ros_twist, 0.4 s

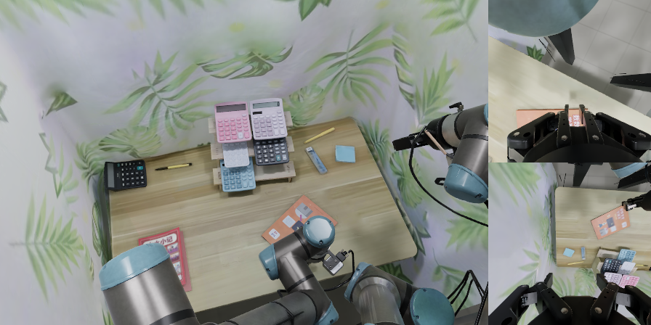R 389 -365 407, 47 2 -89, -4 100 0, 88. L 241 -87 68, 5 -9 -99, -43 90 -10, 25. Camera -23 191 1201, 50 -13 -86, -25 -97 0

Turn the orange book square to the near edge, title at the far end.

right_twist: {linear: {x: 0.144, y: 0.135, z: -0.232}, angular: {x: 0.09, y: 0.36, z: 0.33}}
right_gripper: {position: 0.088}
left_twist: {linear: {x: 0.000, y: 0.001, z: 0.000}, angular: {x: 0.00, y: 0.00, z: 0.00}}
left_gripper: {position: 0.025}
